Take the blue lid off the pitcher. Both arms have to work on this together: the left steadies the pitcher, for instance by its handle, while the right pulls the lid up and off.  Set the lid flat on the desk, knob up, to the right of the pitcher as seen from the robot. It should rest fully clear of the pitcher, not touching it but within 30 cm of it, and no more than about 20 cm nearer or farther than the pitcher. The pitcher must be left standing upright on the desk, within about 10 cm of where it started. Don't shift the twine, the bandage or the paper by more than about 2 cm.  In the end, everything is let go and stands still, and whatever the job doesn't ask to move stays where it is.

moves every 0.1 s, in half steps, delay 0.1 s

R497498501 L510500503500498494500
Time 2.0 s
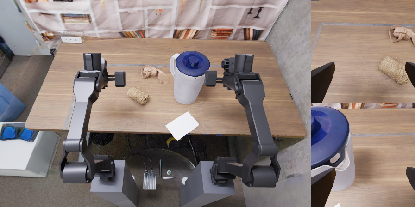C558 R571657387501566576600502497087 L445660387501567574600499500087

R495494503 L520498509502496486500
R491488503500496500500 L544496514502490469495
R488482505502494501500 L560494522503486459495
R481476506503494499500 L579492528499484445492
R474474508501492498500 L590490534496482436500
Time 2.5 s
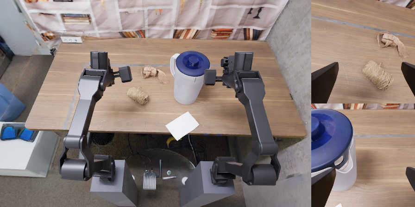C558 R569655388499565576600502499086 L454660391508565575597478508079

R467468512501488498495 L598490536491482430493
R464468514502488501495 L600492537488482429500
R455470517502486501495 L600492537483482429494
R448468519503486499500 L600492537479482430495
R448476519503486499500 L600492537474484431493
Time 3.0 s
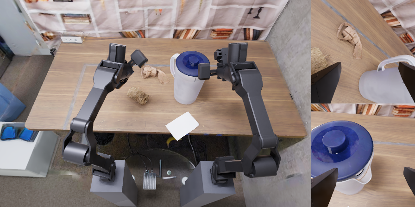C558 R560648391492565576600501510080 L478659400532561573566431529068

R452482518503488499500 L597494538470486431500
R461490517500490500500 L597496538465488434493
R463494515502492501500 L595498537462488437500
R473498512502494501500 L582500533465490446495
R476502509500494500500 L568504529468492456500
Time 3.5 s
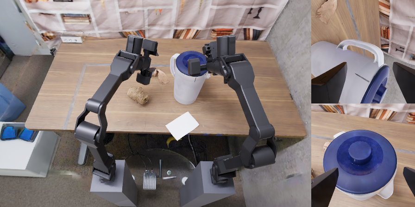C558 R549645395485564575598500520080 L502659409555556562517420558057

R487502508 L543504522478494472500
R490500505501496498500 L527504515483496482500
R495498503 L513502506492500491500
L506500502
hold
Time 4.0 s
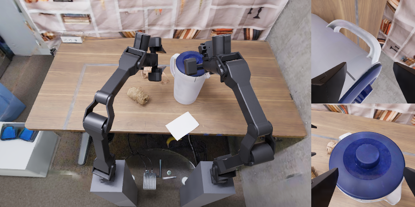C558 R546646396484564575598499522080 L510661413563554556499429570057

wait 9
R498504508499500502495 L506502508
R497510516499500502495 L512504514
R491520533 L526512530500502500493
R490530545 L539518540500504500493
R488538549 L546524545500506500493
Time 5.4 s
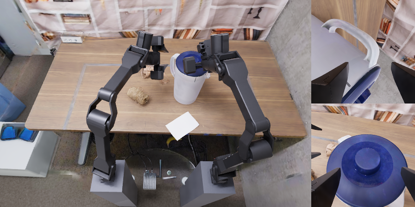C558 R545648401483564575598500522074 L514662417563554555500428570050

R487542546 L545528542
R491536533500502500495 L536524531500504500495
R494530525500502500495 L530520524
R495522515500500500495 L520512517
R496516511 L513510511
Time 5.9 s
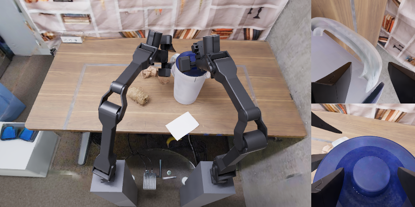C558 R543656410483564575598500522067 L523668426565554553502428570044

R499510504500500500460 L509504505500502500473
R499506502500500500460 L503502503500502500473
R500502500500500500460 L499500502500500500486
R501504498498500499460 L500504500500500500492
R500504500498500499460 L500502500500500500492
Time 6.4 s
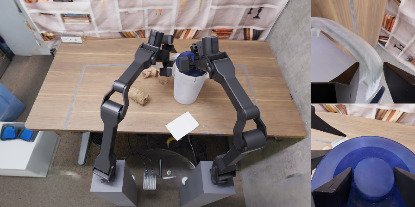C558 R542658411483563576598500522046 L525669427566554553503428570026

R502504501500500500460 L498502499500498500492
R500504500
L500504500
hold
R500504500
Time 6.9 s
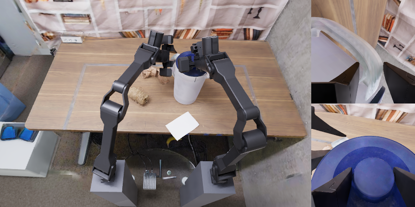C558 R542658411483563576598500522046 L525669427566554553502428570026

hold
R500492500
R502484501
R502462501
R500444500
R500436500
R500444500
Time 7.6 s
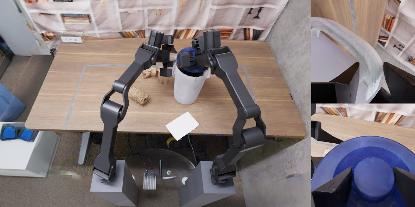C558 R542650411483564575598500522046 L525669427566554553502428570026

R502456501
R500464500
R498476499
R498484499
R500488500
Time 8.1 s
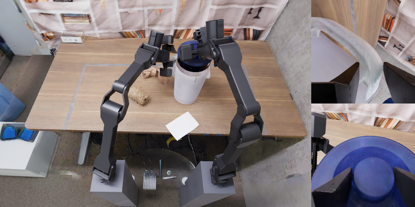C558 R542642411483564575598500522046 L525669427566554553502428570026

R502492501
R500494500
hold
hold
hold
R500496500
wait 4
R513500498
R528498497500504500490
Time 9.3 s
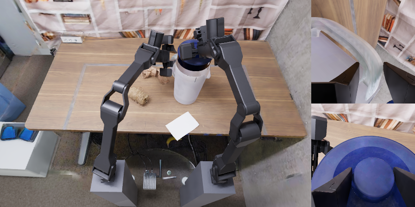C558 R543641411483564575598500521046 L525669427566554553502428570026

R556498491500508500490
R575494489500510500490
R604496485498512499490
R621494485500514500490
R630500481500516500490
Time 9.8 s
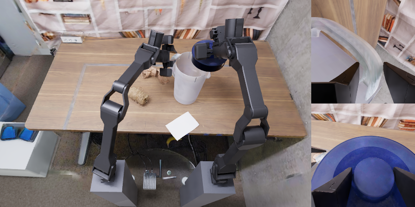C558 R561640409490564576599500513046 L525669427566554553502428570026

R632506482500516500490
R626526482500514500490
R621544485500514500490
R594580489500516500490
R573604490500516500490
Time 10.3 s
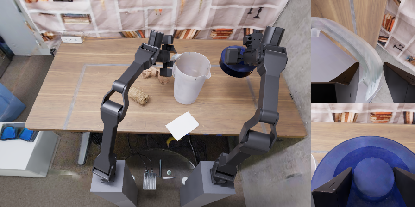C558 R593646405500564577600501499046 L525669427566554553502428570026

R540624494499516502490
R525628495500516500490
R509632499500516500490
R506632500500516500490
R501632498500516500490
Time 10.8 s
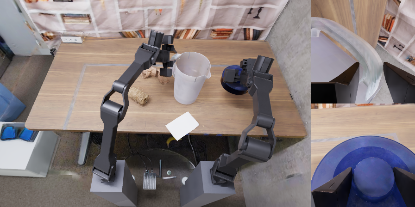C558 R601677403510564576599501486046 L525669427566554553502428570026

R498634499500516500490
R501618498500514500490
R500600500500512500490
R500572500500510500490
R498554499500506500490
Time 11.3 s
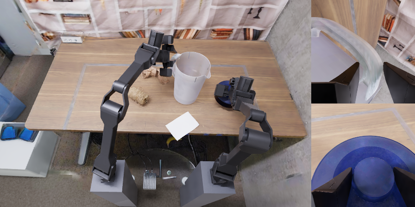C558 R601706402520564574597500474046 L525669427566554553502428570026

R501536498500504500490
R500528500
R500518500500504500490
R498514499
R499508497
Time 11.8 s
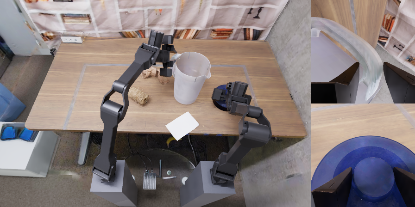C558 R601713402522564574596500471046 L525669427566554553502428570026

hold
hold
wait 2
R501504498
hold
hold
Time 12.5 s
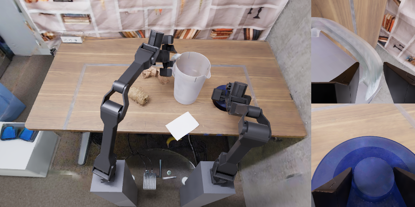C558 R601714402523563574596500470046 L525669427566554553502428570026

hold
hold
R500500500500500500522 L500502500500502500518
R498500499500500500522 L500502500497500501518
R500502500500500500522 L500500500499500502512
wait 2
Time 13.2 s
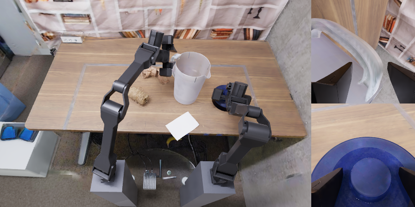C558 R601713402523563574595500470069 L525669427565555553503429570043

hold
hold
R499488497 L492492493
R499476496 L483486486
R495446484500500500507 L465472472500498500508
R492420472502500501507 L450460460500494500508
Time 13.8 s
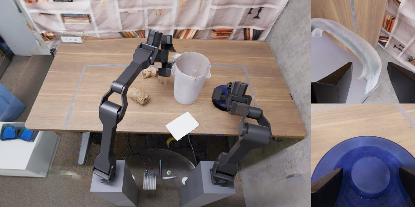C558 R601711401523564573595500470070 L522667425565554553503428570044

R488416465502500501505 L448454460502494501512
R490424461 L455452462501496503505
R493448470 L468466475499498502506
R494466481 L480480483
R498484493 L492492493
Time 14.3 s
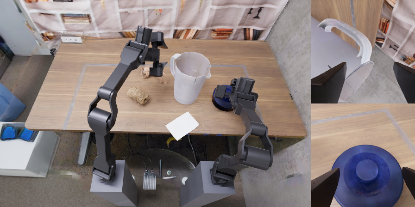C558 R598696393523564573596500470076 L512657417563555555501428569058

R498490499 L497498497
R499494502
R502494501
R499494502
R500496500
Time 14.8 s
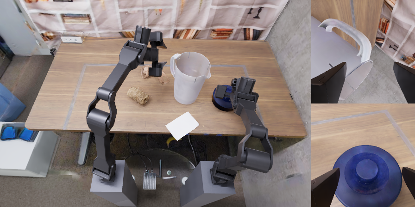C558 R598694393523564573596500470076 L511656416563555555501428570058

R499496502
hold
R499494502
R500496500
R499494502
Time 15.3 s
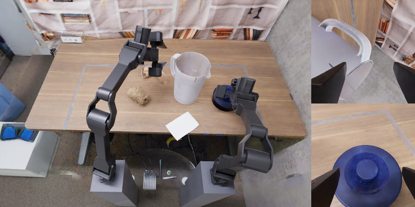C558 R598694393523564573596500470076 L511656416563555555501428570058

hold
R499494502
R500494500
R500496500
R499496502
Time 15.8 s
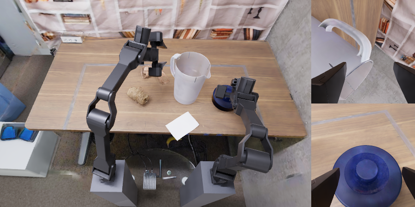C558 R598694393523564573596500470076 L511656416563555555501428570058

R502496501
R500494500
hold
hold
R501494503
hold
R502496501
R499496502
hold
R499496502
hold
hold
hold
R499496502
done
